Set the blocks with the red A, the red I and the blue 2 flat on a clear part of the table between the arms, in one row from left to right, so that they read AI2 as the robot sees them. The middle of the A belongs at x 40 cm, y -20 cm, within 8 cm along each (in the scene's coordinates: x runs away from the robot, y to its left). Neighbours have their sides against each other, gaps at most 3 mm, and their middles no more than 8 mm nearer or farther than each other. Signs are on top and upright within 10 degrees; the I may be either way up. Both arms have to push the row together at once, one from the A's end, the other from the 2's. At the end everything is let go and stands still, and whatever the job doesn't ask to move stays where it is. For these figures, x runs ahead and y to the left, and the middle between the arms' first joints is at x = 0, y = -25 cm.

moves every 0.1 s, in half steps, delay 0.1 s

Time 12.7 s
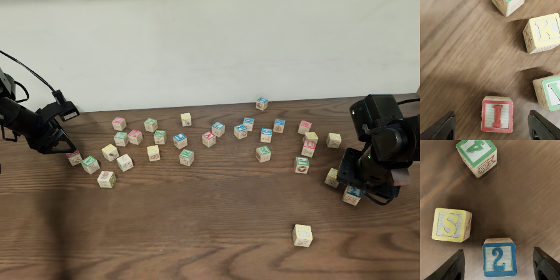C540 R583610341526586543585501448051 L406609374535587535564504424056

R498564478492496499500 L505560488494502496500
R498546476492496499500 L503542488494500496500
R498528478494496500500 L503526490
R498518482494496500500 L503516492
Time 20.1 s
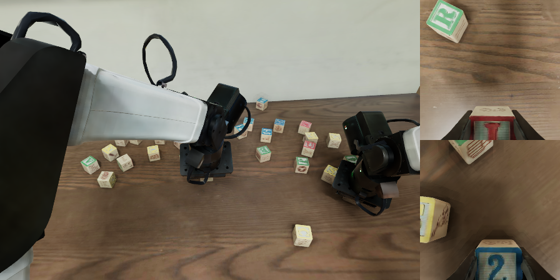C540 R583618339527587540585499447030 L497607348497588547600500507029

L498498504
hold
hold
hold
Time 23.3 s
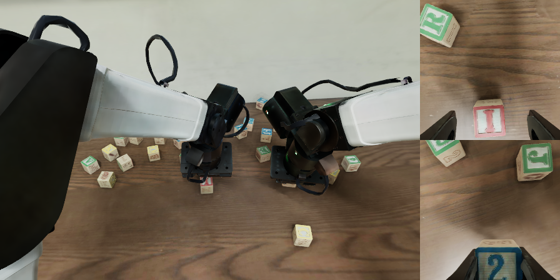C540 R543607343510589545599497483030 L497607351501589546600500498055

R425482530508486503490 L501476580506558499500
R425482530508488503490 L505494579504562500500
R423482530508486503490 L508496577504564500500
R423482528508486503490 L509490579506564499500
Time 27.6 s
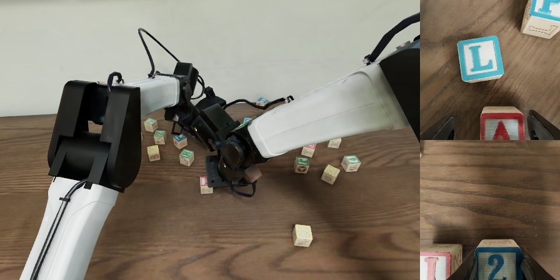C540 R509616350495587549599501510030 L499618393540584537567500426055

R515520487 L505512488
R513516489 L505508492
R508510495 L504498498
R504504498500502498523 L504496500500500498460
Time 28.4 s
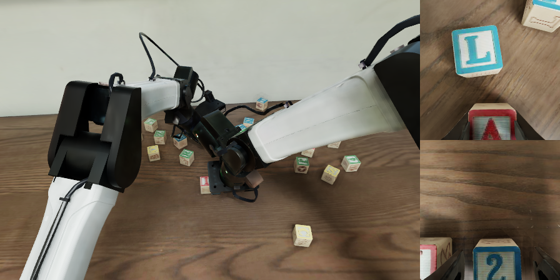C540 R511619348497588548600499509052 L499620392540584536569498427029

L500496498500500500487
R500486502 L505474512506500499490
R500474500 L508450525514500497490
R500448502 L508418525514500497490
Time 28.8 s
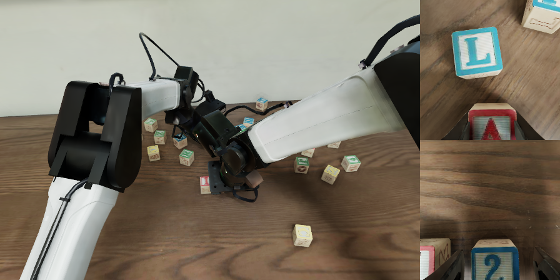C540 R512619348498588548600498508052 L499620392540584536569498427029

R493420507 L506388525512500497490
R496400520507494517500 L502368520514494497490
R500390528512490529500 L500366518516486495490
R506402525509488531500 L497384510512484497490
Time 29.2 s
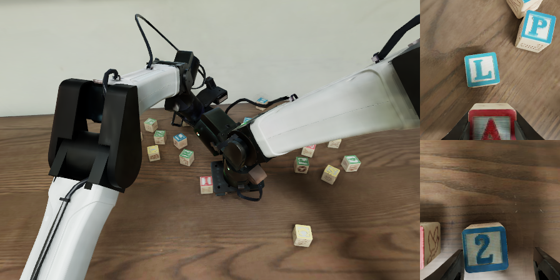C540 R514615345499590544600496509052 L500610393540584537569499428029

R533448515503484532500 L487402485512472499490
R548488504499478534500 L475418462510462501490
R543500496496478528500 L472438455504466502490
R513512493496474530482 L468460451504462502490
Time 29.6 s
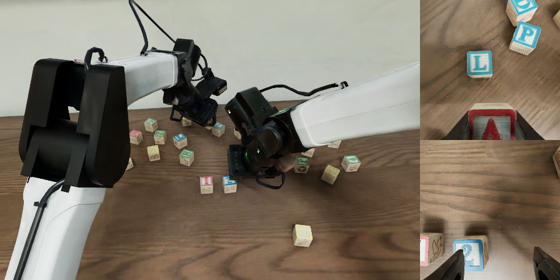C540 R521610349486587547599510511052 L499601388536583542577499436029

R482520495499470536482 L464486447504458502490
R481520492499472532491 L464496445500460502490
R483532489494478524466 L464490445502458502490
R481540488494480520466 L460486445506456500490
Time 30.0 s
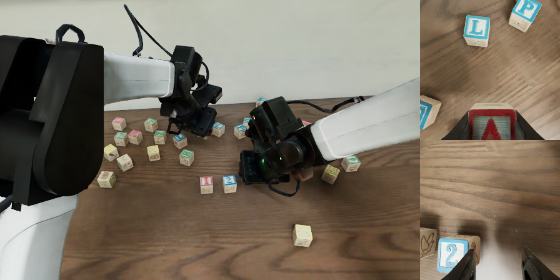C540 R522614349471583547596523519035 L496602378530584546585498448029

R483538491495484516489 L464482453506460502490
R493522489493488509500 L462484451504458502490
R494504496495492508500 L460488447506454502490
R498494500500494506500 L464490453506460502490
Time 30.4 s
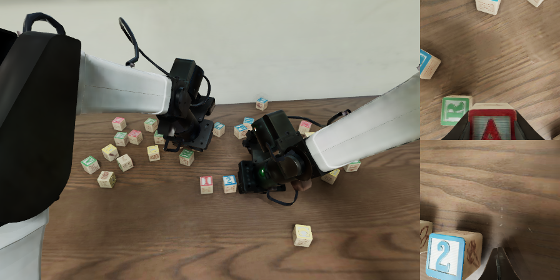C540 R519620348463582543593529524000 L492604366519585549594498466029

R498494502500494506500 L464488455506460500490
R500494502500494506500 L465486459508460501490
R500494502500494506500 L465488459506462502490
R500494502500496504500 L472484474508468503490
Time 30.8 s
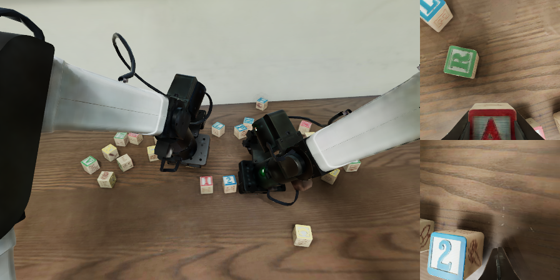C540 R519620348462582542592530524000 L488607356510586550598499482029

R498496500 L473482482510472503490
R498496500 L473484486510474503490
R498496502 L477482488508476503490
R500496502 L479482492508478503490
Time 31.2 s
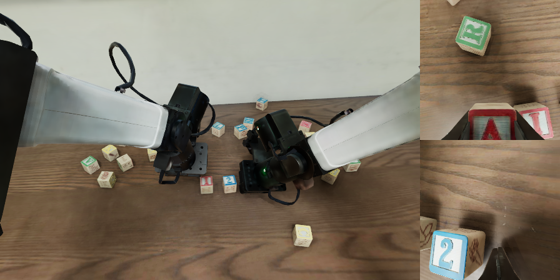C540 R519620348460582541591532526000 L486608350504586551600499494029

R500496502 L481480492508480503490
R500496502 L481482490508482503490
R500496502 L481484490508482503490
R500496502 L481484492508484503490
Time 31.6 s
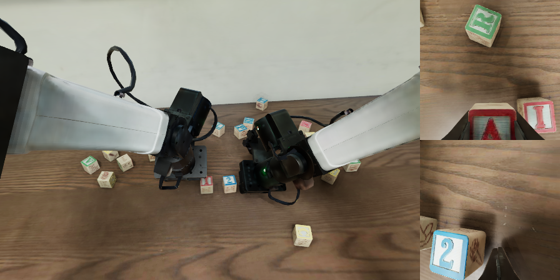C540 R519620348460582541591532526000 L485608348500586551600499501029

R500496502 L482482499508486505490
L486480505508490505490
R500496502 L487478507508492505490
L487478507508494505490
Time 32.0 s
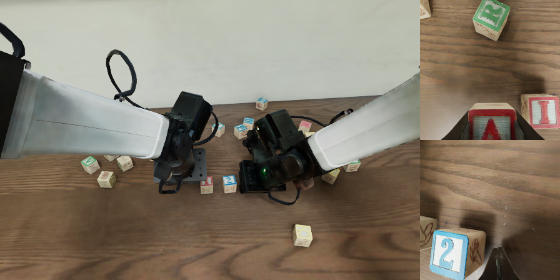C540 R519620348460582541591532526000 L484609346498586551600499506029

L487478507508496503490
L489478507508496503490
R500496502 L490484505506496502490
L492492503
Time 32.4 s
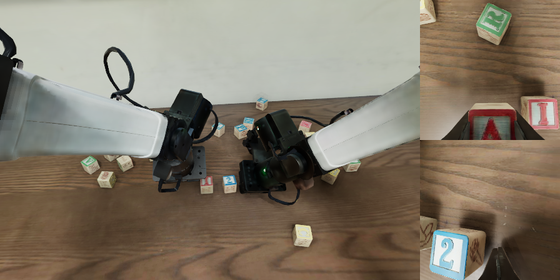C540 R519620348460582541591532526000 L484607347497585553600499507029

L494498501
hold
hold
hold
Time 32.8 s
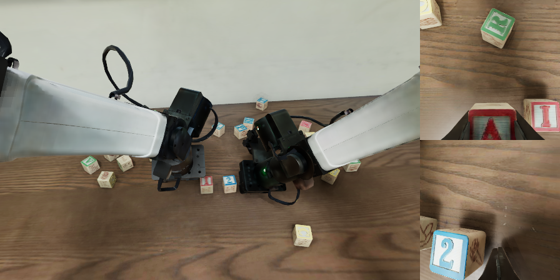C540 R519620348460582541591532526000 L483606347496584554600500508029

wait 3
L502522498
L502542496
L502562496
L500578494494500503490
L499582492492500505490
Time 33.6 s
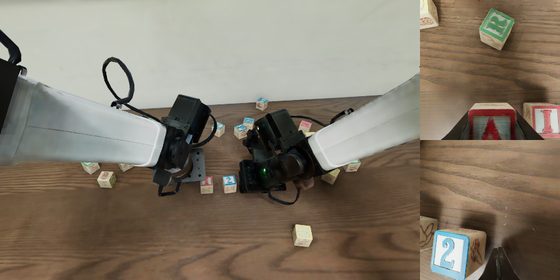C540 R519620348460582541591532526000 L483609348497582557600498508029

L499576490492500505490
L501552492494502503490
L500538494494502503490
L502528494494502503490
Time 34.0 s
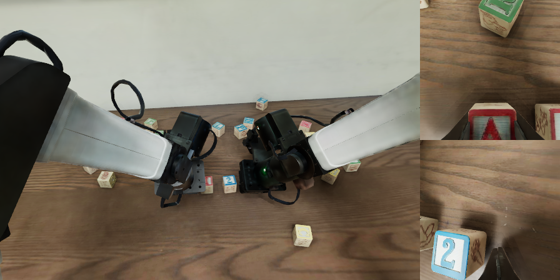C540 R519620348460582541591532526000 L483617347496583556600499508029

L502526496494502503490
L502526496494502503490
L502526496494502501490
L504520498
L504508500
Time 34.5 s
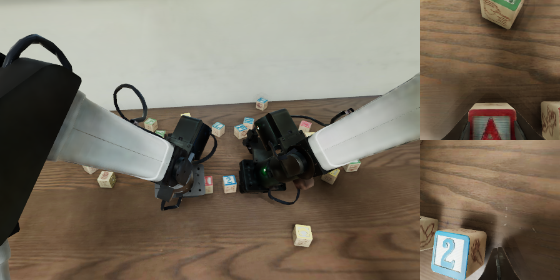C540 R519620348460582541591532526000 L483619346495584554600500508029

L504502500500502500524
L504502500500502500524
L504502500500502500515
hold
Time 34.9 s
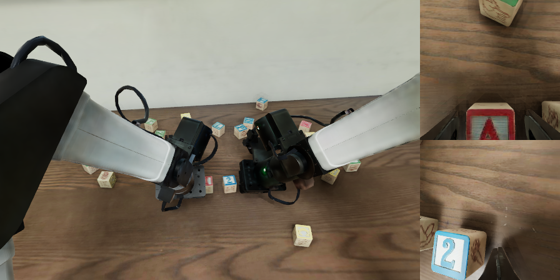C540 R519620348460582541591532526000 L483620346495584553600500508052

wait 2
L502486500
L502474500
L502448502
L505418510
L493400513509506485500
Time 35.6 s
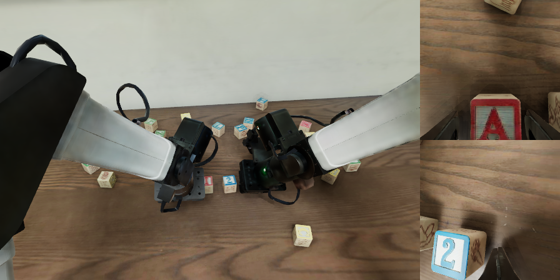C540 R519620348460582541591532526000 L482620344493587549600503508052

L480394518510512473500
L455432508505518466500
L440474499501522464500
L459500489496522472500
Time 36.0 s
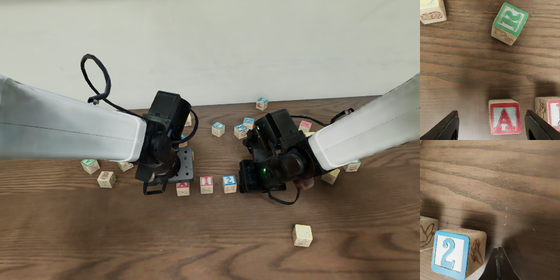C540 R519620348460582541591532526000 L477608347505585553599491505052

L492522481494526473482
L515524489498526474482
L517534487498522476491
L509540485494516479500
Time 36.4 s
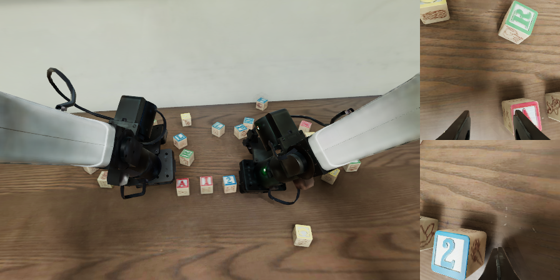C540 R519620348460582541591532526000 L474610347520583552598479496034

L507538483493512483466
L507528489495510488466
L505524488495508490490
L503522490497506492500
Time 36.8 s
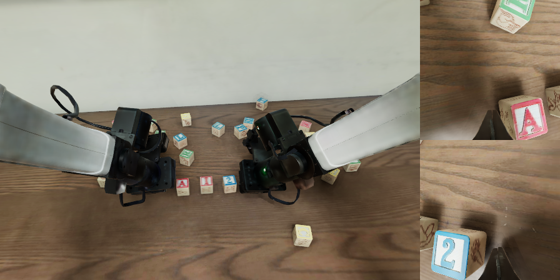C540 R519620348460582541591532526000 L475616347529582549595472491000

L501522490497504494500
L499524490497504494500
L499520490497504494500
L497514490496502496500
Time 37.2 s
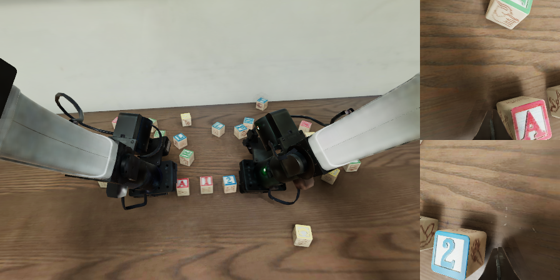C540 R519620348460582541591532526000 L476618347532581549595469489000

L495508490
L495506492
L495506492
L495506492
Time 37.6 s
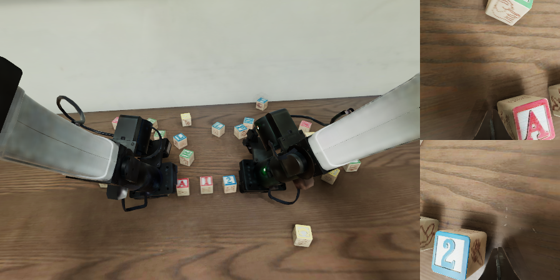C540 R519620348460582541591532526000 L477619346533581548594469489000

L495504494
L496502496
hold
hold
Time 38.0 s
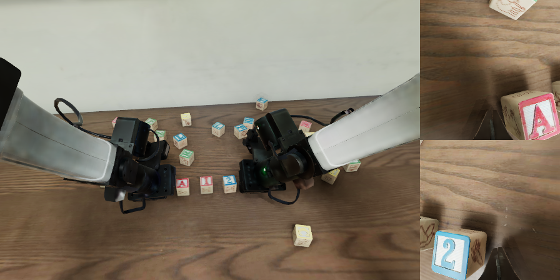C540 R519620348460582541591532526000 L476620345533582547594468489000

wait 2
R490500499 L510498501
R480500498 L520498502
R472502498 L530498502
R466506495 L536498503
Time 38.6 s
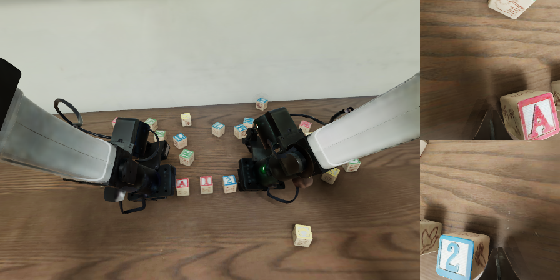C540 R517619348459581542591533526000 L477620345534581547594467489000

R466512493 L538498507
R470518494 L535498511
R473524492496500496500 L531496515500494500500
R475530490495500494500 L533494519502494500500
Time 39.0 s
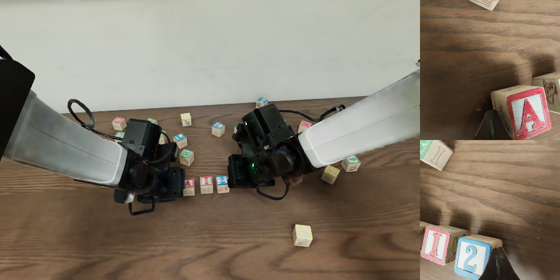C540 R512616349457579543590534527000 L482620344535582546593467487000

R479536490493502493500 L529494518502494500500
R483536491493502493500 L527494518502494502500
R489536489493502493500 L519496516502494502500
R489534487492498495500 L519494514
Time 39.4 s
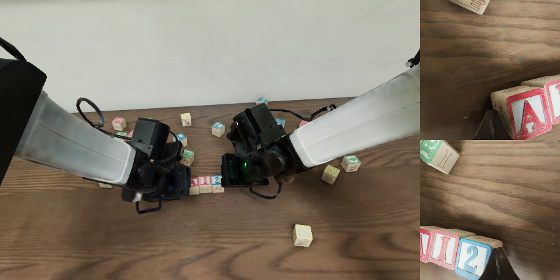C540 R509616349459580545591532526000 L484620345534582547594468488000

R489534487492496497500 L519494510
R489534485492496497500 L519494510
R489534485492496497500 L519494510
R489534485492496497500 L519496510
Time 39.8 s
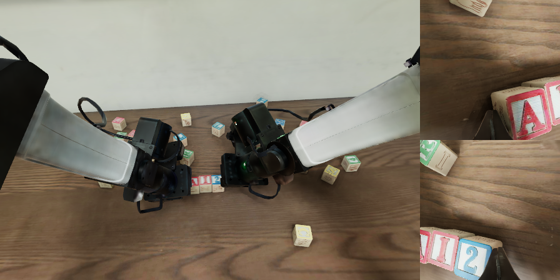C540 R509616350460580545592531525000 L484620345533582547594468489000

R507526487494494500500 L500494506
R523510490496494502500 L478492500
R547488490498494502500 L454476494
R570474484498494502500 L437462485
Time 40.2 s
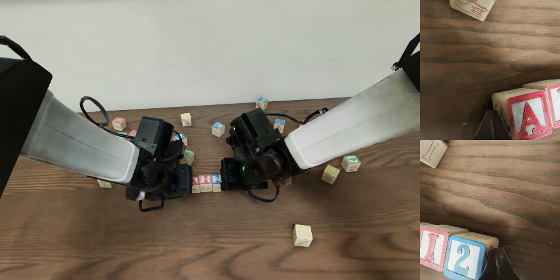C540 R509619349461582543592531525000 L484620346532582547594469490000

R567472490 L447462488
R557440485 L459434481506504499500
R551420470 L469414465504506500500
R553410468504498500540 L467400467506504499540
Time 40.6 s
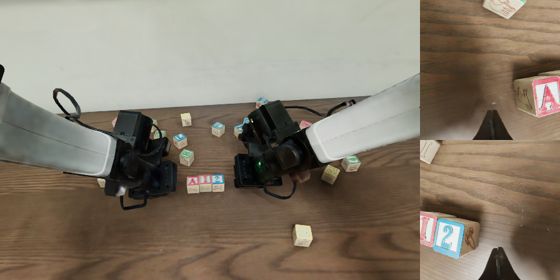C540 R517614346460583540591532525000 L476616343533584544594467492000

R548410478508500501540 L468398477512504499540
R537450485504500500533 L479432490510504499532
R529478494504500498511 L488456503510504499511
R524492500502500498505 L491472507508502501505
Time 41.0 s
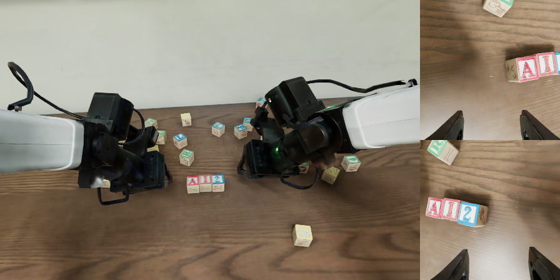C540 R521602343459582540591533526047 L473605338534583545594467491047

R522494500 L492476505506500500500
R522494500 L489476507508500501500
R520492502 L491474507508500501500
R516492499 L491476507508500501500
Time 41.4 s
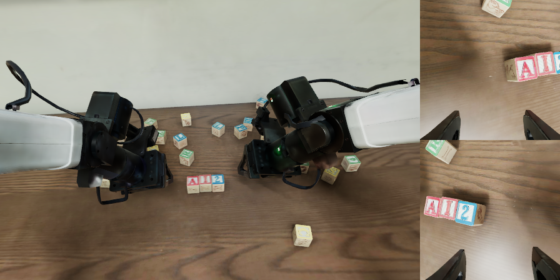C540 R522602343459582540591532526050 L473604338534583545594467490049

R510498497 L496482506
R508504495 L498492502
R507510493
R504506494
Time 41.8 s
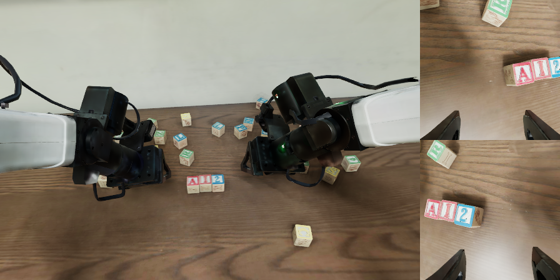C540 R523600343459581542591532527050 L472601339534581547594468489049

R500502496
R500500500
hold
hold
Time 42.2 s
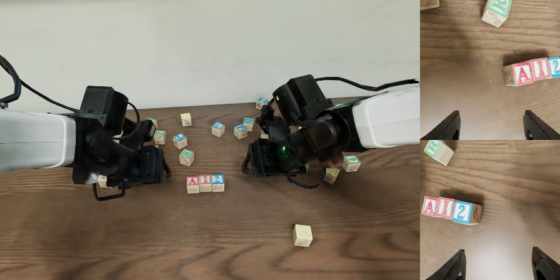C540 R524601343460582541591532527050 L472601339534581547594468489049

hold
hold
hold
hold
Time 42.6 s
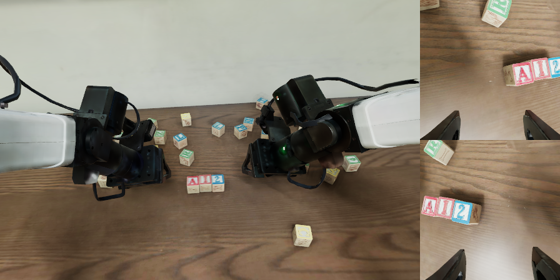C540 R524601343460582541591532527050 L472601339534581548594468489049

hold
hold
hold
hold
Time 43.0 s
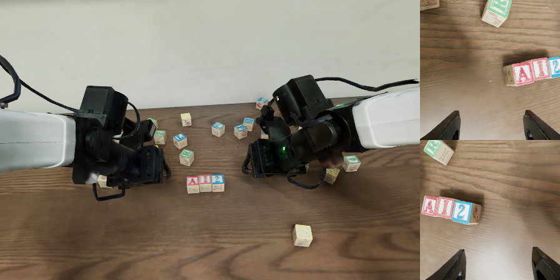C540 R524601343460582541591532527050 L472601339534581548594468489049

hold
hold
hold
hold
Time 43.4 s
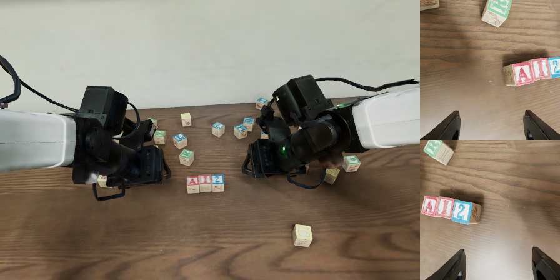C540 R524601343460582541591532527050 L472601339534581548594468489049

done
